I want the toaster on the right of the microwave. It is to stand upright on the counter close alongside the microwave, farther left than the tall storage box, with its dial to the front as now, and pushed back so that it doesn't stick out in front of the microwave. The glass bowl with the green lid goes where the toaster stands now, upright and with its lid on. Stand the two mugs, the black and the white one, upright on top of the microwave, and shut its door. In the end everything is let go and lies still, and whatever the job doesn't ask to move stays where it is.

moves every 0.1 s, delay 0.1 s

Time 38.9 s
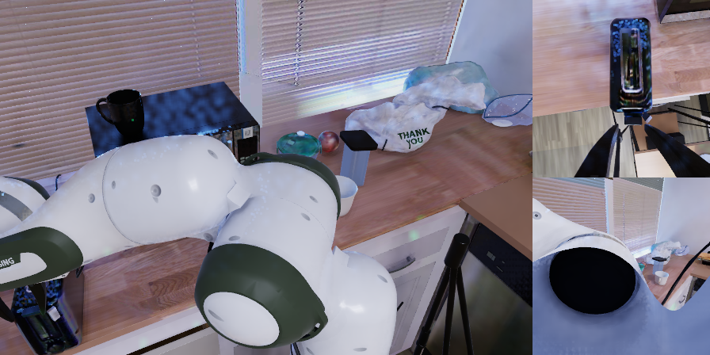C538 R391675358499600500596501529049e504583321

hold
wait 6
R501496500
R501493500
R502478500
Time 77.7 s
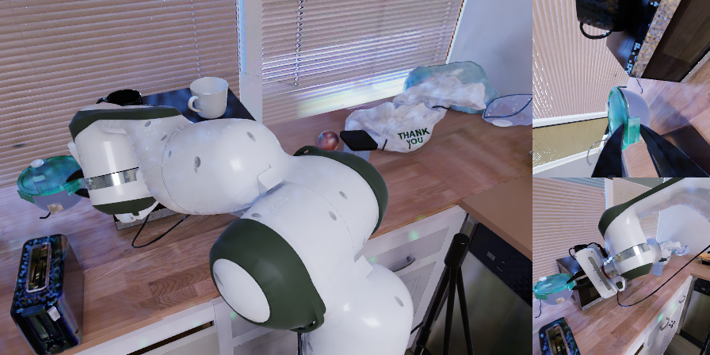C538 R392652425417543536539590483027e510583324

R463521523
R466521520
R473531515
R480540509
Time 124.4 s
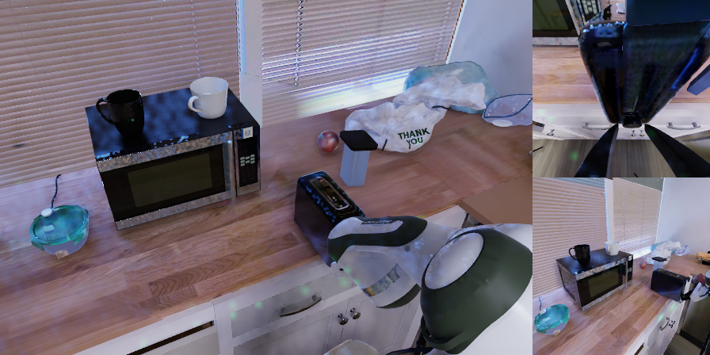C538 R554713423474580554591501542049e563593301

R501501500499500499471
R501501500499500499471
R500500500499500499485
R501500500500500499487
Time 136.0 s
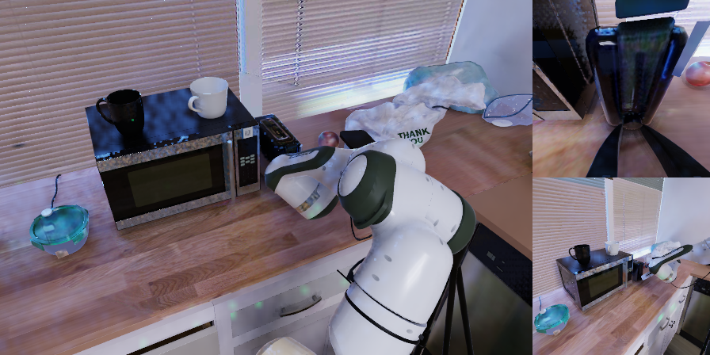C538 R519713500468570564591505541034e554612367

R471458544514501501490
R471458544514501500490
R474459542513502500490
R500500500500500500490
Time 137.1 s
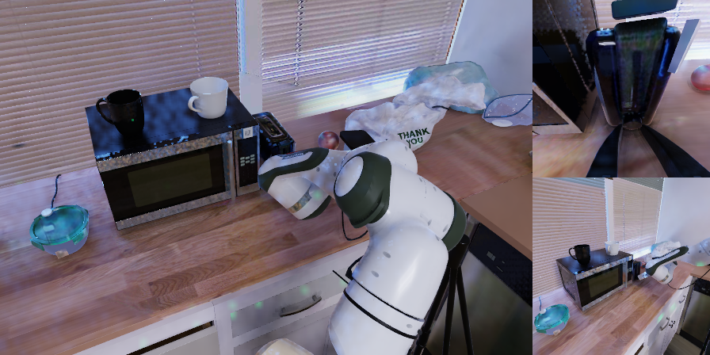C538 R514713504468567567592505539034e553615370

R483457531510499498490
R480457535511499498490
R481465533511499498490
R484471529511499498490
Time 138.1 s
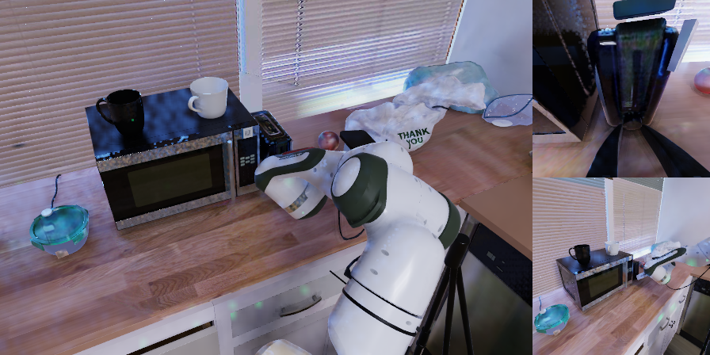C538 R512713506468566568592505539034e553617372

R499495501500500500519
R499492502501499499512
R498488503
R499488503
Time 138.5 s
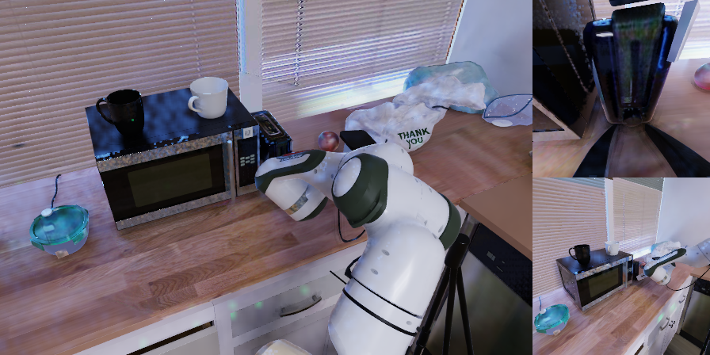C538 R513715505468566568592507538051e553618372

R499488503
R500487500
R501487497
R507483484
R513479471
R513478470
R516466461500497495500
R516453456499496492500
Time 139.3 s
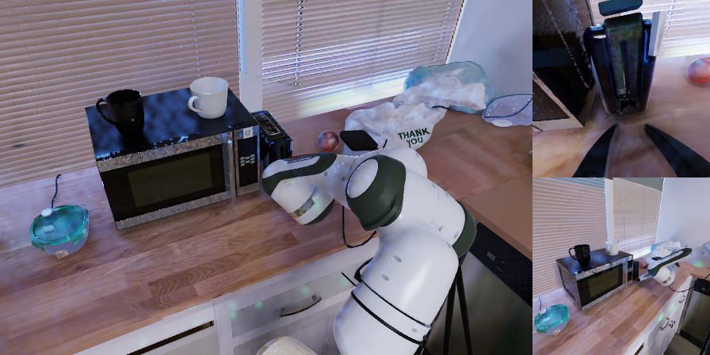C538 R516714500466566567593511536051e558615367

R515437452497494489500
R514426449495493487500
R509440460495494487500
R509447459494496486500
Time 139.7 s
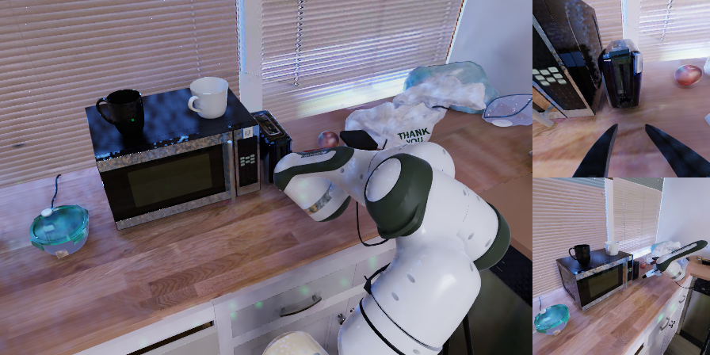C538 R522701490465568565592510539051e560605354

R507452459493497487500
R504459466494497489500
R504469471494498490500
R501485481496499491500
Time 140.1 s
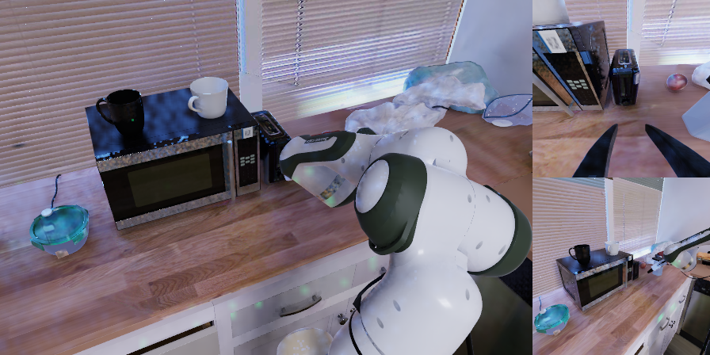C538 R526687480468573560591505542051e554594341

R495495488497499493500
R491500493498499495500
R490500495498499496500
R491499497499499496500
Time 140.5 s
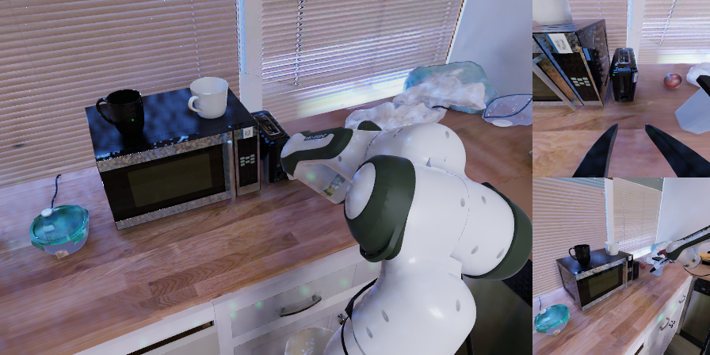C538 R528685477470575559591503542051e550590336

R492497498499499496500
R493497498499499495500
R497498498499499495500
R501500499500499495500
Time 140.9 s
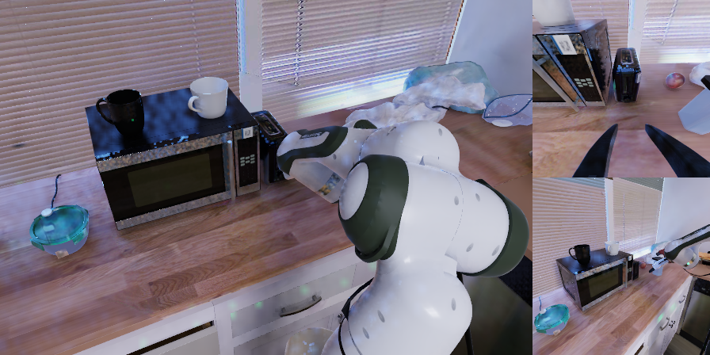C538 R526684477470576558591504542051e548589336

R503500499500499497500
R503501500
hold
hold
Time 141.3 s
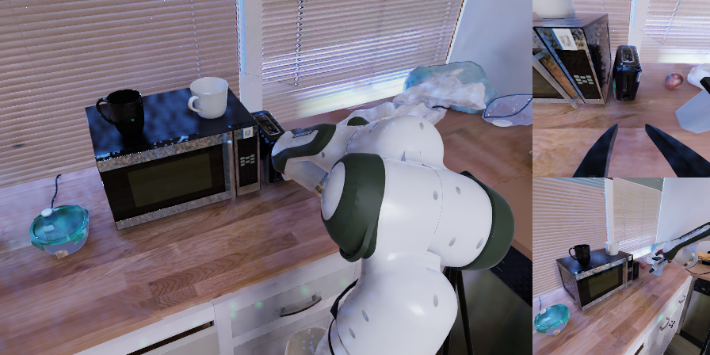C538 R526684476474577558591500542051e544588336

hold
R498499501
R498499501
R498499501
R498499501
R498499501
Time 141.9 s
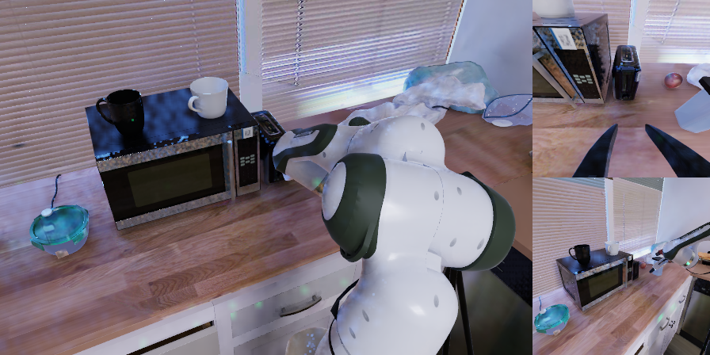C538 R527684476473577558591500542051e544588336

R498499501
R498499501
R499499501
hold
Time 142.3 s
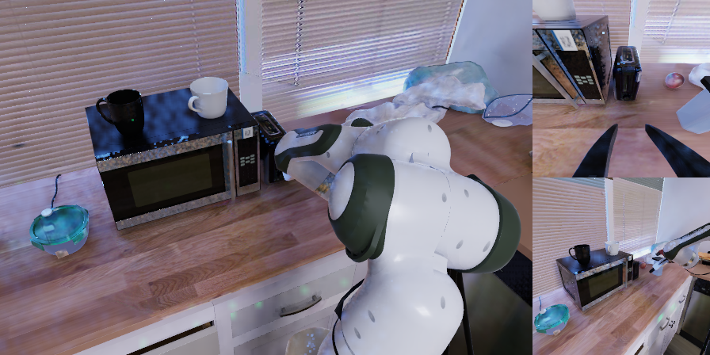C538 R526685476472577558590501543051e546588336

hold
hold
hold
hold
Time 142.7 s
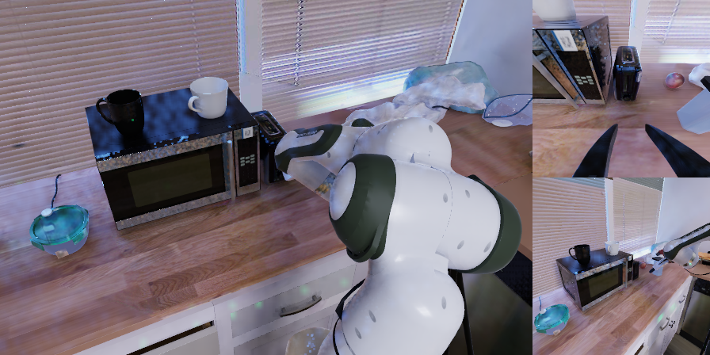C538 R526685476472577558590502543051e546589336

hold
hold
hold
hold
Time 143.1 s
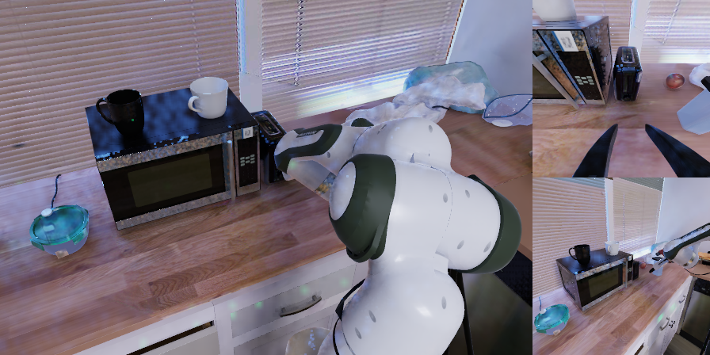C538 R526684476471577558590501543051e546589336

hold
hold
hold
hold
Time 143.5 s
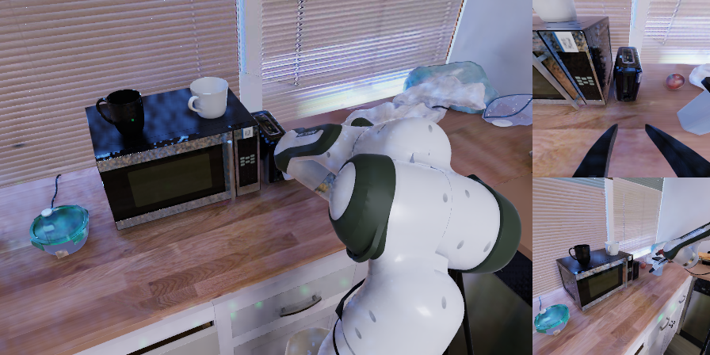C538 R526684476471576558590501543051e546589336

done
